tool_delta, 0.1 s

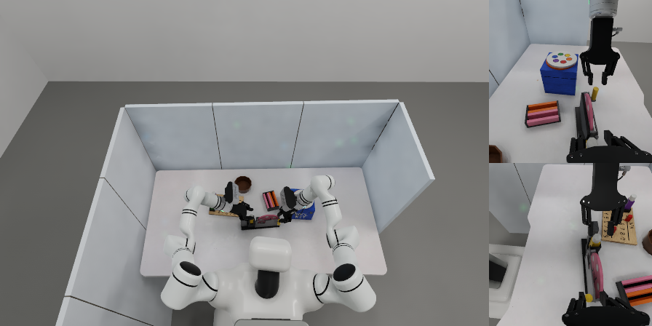R 146 1246 550, -44 90 -4, -8 0 100, 28. L 9 1249 571, 72 70 6, 8 0 -100, 37. Camera 1381, -1 82 57, 100 2 0

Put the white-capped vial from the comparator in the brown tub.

R500500500500500500499 L491500509500500500499
